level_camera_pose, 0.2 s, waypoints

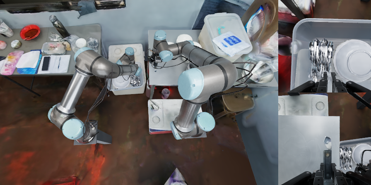R 128 983 663, 0 100 -1, -100 0 1, 18. L -84 1261 768, 0 100 0, -99 0 -15, 11. Camera 1076, -1 92 38, 100 1 0
R532746416500600499400500501018 L479815442500600500401500485011

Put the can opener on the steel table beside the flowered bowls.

R530750440500600499400500501000 L479815442500600500401500485012
